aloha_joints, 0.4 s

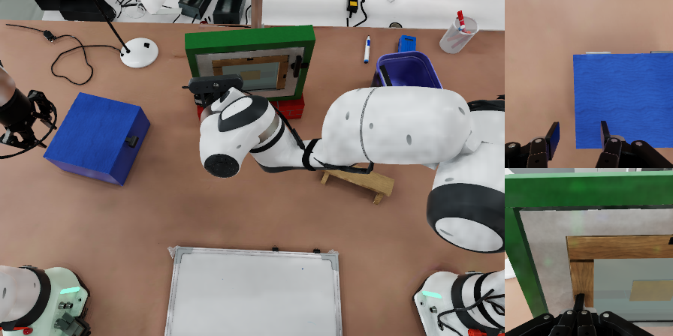R joints 53 41 8 -88 -95 133 120, 545 99 209, 90 10 -43, 12 -99 1, 0. L joints -10 -31 5 -156 3 125 -83, 358 507 244, 0 0 -100, 97 -25 0, 50. Camera 0 2 927, 38 0 -93, 1 -100 1
[-0.168, -0.543, 0.088, -2.718, 0.061, 2.178, -1.447, 0.56, 0.917, 0.724, 0.132, -1.528, -1.656, 2.316, 2.092, 0.00]

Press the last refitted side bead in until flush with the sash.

[-0.168, -0.543, 0.088, -2.718, 0.061, 2.178, -1.447, 0.56, 0.937, 0.648, 0.142, -1.622, -1.667, 2.287, 2.136, 0.44]
